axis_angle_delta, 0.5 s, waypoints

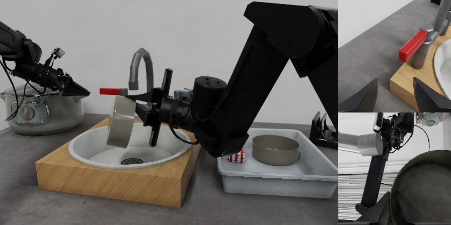R 373 120 177, 21 96 19, -10 21 -97, 6. L 563 322 151, 50 -74 -45, -83 -56 1, 40. Camera -215 -75 311, 95 17 -26, 18 -98 0

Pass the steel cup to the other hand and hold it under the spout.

right position: -2.2 -1.5 0.6; rotation: -0.63 -0.76 0.15 23.0; gripper: 0.0
left position: -4.0 -2.3 1.2; rotation: 0.54 0.22 -0.81 4.6; gripper: 2.9
